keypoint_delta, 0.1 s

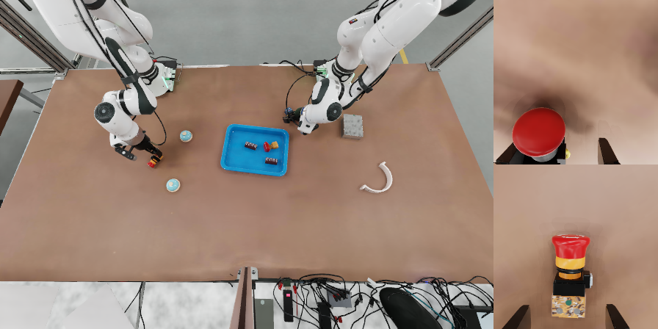R -477 888 372, 1 100 0, -88 1 48, 67. L 226 924 606, -30 82 49, -86 0 -52, 65. Camera 948, -1 94 33, 100 1 0

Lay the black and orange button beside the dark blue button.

R500523500504499496497500503 L513467483505500502497499498
